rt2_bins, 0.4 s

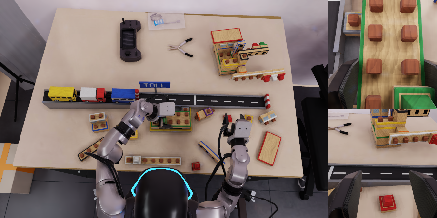R 341 -246 145, 96 1 -27, 2 -100 1, 50. L 346 -16 62, 3 -66 -75, -100 -6 0, 63. Camera 49 -6 985, 34 2 -94, 6 -100 0

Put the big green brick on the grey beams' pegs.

0 128 128 128 128 128 128 94 128 127 129 128 127 128 185
